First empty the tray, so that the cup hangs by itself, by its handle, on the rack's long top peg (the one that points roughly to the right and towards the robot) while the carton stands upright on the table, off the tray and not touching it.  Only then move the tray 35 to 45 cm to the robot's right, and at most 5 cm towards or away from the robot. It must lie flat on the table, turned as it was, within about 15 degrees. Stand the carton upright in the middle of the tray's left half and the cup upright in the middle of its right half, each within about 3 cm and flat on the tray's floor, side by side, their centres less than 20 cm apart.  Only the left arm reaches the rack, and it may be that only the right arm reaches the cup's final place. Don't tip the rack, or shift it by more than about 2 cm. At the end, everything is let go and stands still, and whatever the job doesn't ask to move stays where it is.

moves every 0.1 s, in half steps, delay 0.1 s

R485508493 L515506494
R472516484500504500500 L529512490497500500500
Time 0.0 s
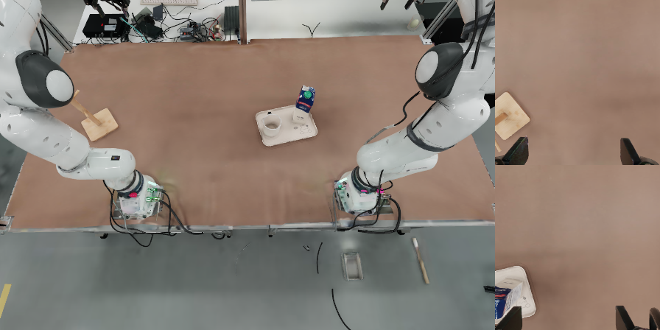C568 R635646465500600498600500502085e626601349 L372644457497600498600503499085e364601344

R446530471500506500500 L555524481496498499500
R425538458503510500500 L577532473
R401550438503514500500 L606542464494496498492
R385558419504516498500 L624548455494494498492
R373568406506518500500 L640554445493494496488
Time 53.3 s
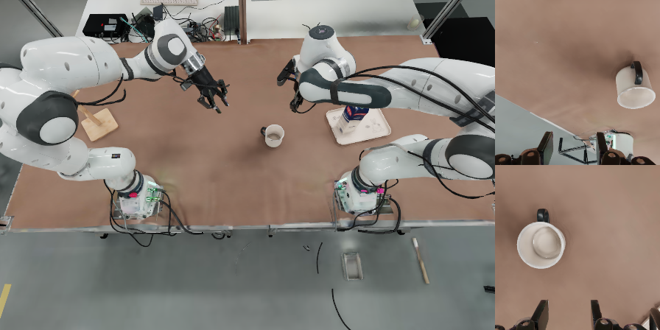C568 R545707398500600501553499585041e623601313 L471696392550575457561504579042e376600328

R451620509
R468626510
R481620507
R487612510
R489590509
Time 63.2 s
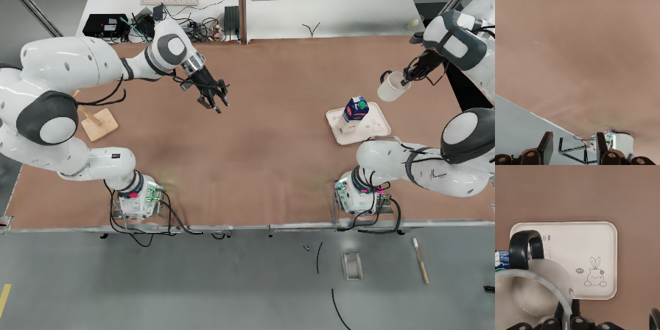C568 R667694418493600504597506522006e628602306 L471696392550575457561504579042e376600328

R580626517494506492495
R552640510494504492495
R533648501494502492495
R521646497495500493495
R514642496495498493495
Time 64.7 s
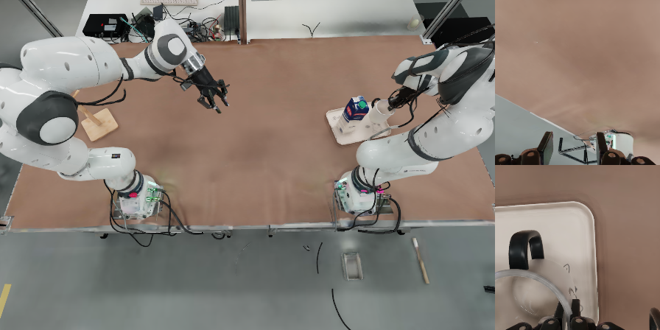C568 R676738419497600500598503520006e634599335 L471696392550575457561504579042e376600328

R496506505
R497506503
R500506500
R501504498
hold
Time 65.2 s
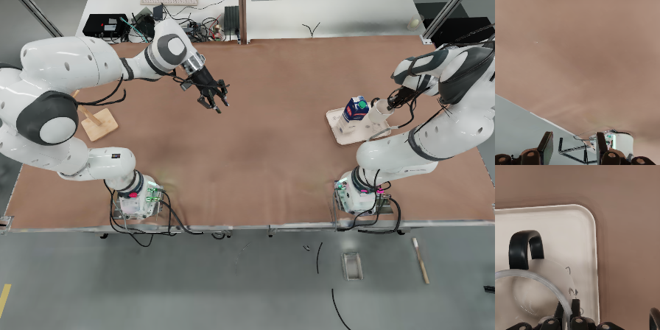C568 R676738420497600501598503520006e634600336 L471696392550575457561504579042e376600328

hold
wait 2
R500516500
R500532500499500502495
R500554500497498500495
R500570500494498500495
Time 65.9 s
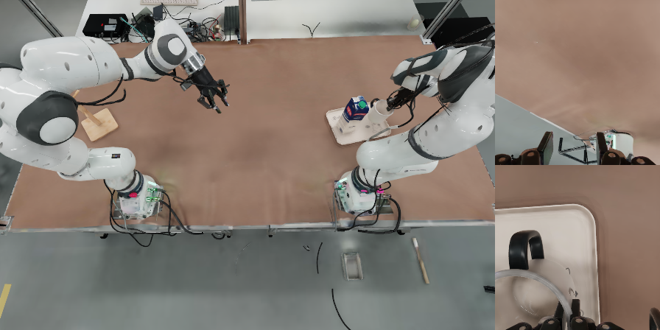C568 R675741420496600501598504520006e635600339 L471696392550575457561504579042e376600328

R500568500493498499495
R502560501494498498495
R503536503
R503516505
R500504506
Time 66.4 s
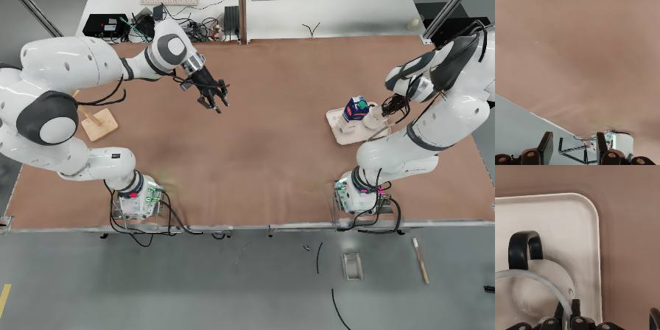C568 R676750419497600499598504521006e635602348 L471696392550575457561504579042e376600328

R500504506
R500504506499500502537
R500504506499500502537
R500504506500500500536
R500504503498500499523
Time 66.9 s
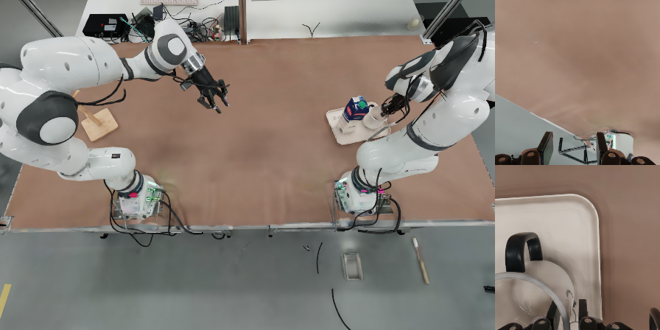C568 R676751420496600499598504521031e635602349 L471696392550575457561504579042e376600328

R499502502498500499511
hold
R498480499
R498462499
R500430497
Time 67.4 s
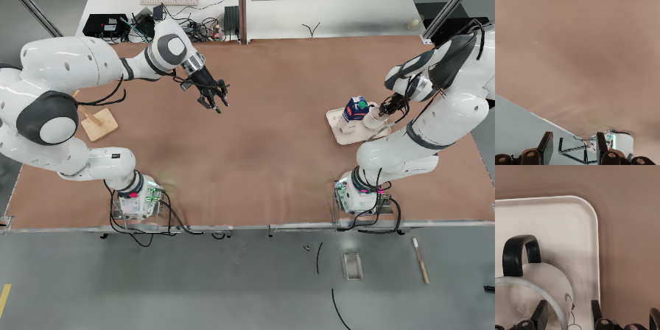C568 R676751421497600499598503521042e635602348 L471696392550575457561504579042e376600328

R498400493
R496366489
R496342483
R498346477
R502358473
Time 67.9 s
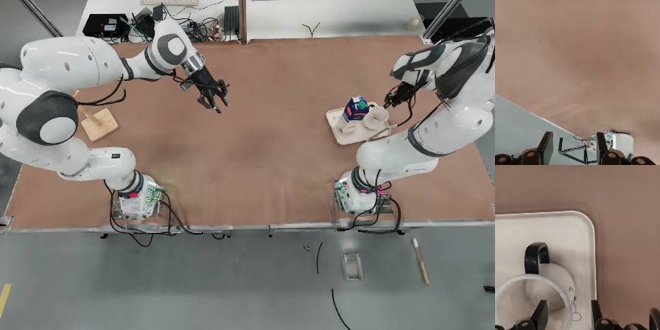C568 R675733424495600498598505522042e634600338 L471696392550575457561504579042e376600328

R504392470
R507418470
R509450471
R512470471497502495500
R512482471497502495500
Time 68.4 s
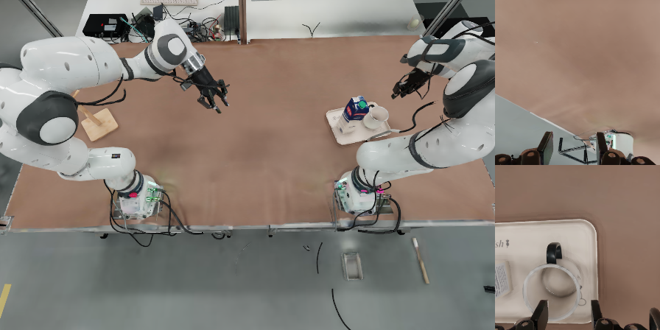C568 R674719424494600501597506522042e633599326 L471696392550575457561504579042e376600328

R512486471495502496500
R512486471495502496500
R512486471497502495500
R509484476497502495500
R503486484
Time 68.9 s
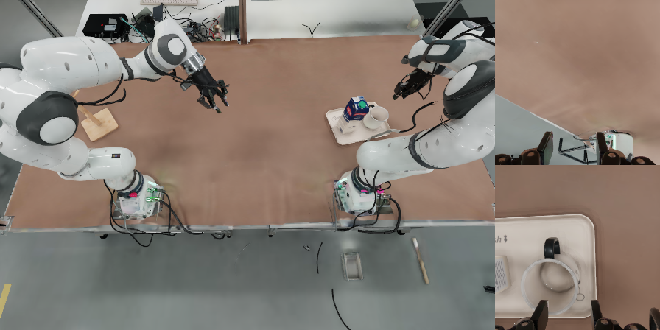C568 R676719421496600498598504521042e633599325 L471696392550575457561504579042e376600328

R496490489
R495498493
R495504496
R498506499
R500506500
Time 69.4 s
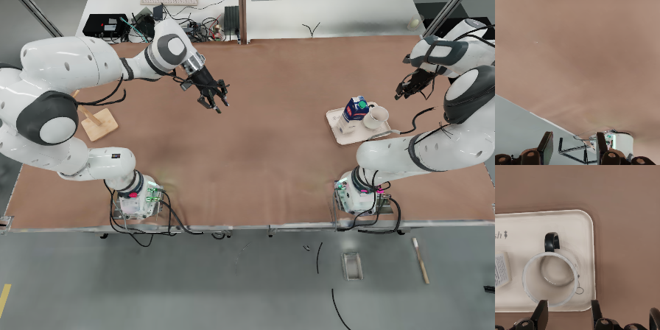C568 R676717420496600498598504521042e632599322 L471696392550575457561504579042e376600328

R502504504
R503502505
R503502505
R503502505
R503502505
R503502505
R503502505
R502502504
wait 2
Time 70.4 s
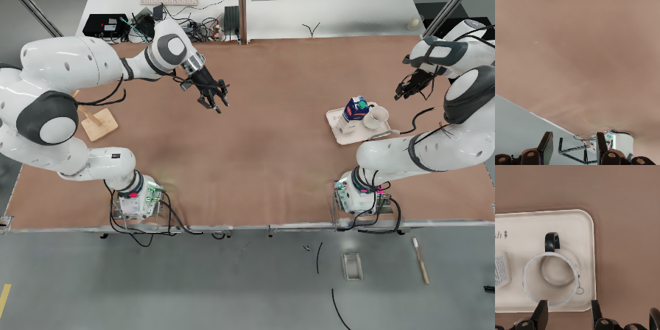C568 R676717420496600499598504521042e632599322 L471696392550575457561504579042e376600328

hold
hold
hold
hold
hold
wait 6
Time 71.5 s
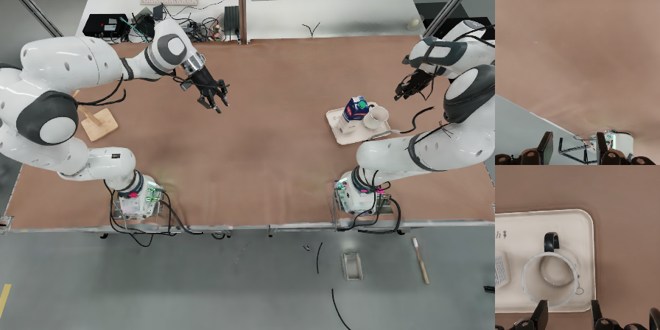C568 R676718420496600498598504521042e633599322 L471696392550575457561504579042e376600328

done
